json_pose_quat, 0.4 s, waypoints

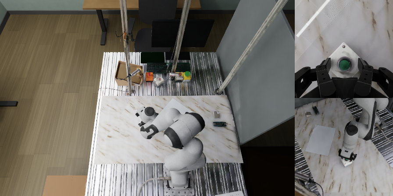R 349 257 90, 12 12 -99, 67 -74 0, 55. Camera -189 232 1575, 46 0 -89, 0 -100 0
{"arm": {"position": [0.349, 0.257, 0.090], "rotation": [0.032, -0.929, -0.360, -0.079], "gripper": 0.055}}

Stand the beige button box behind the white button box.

{"arm": {"position": [0.354, 0.256, 0.125], "rotation": [0.033, -0.931, -0.355, -0.082]}}
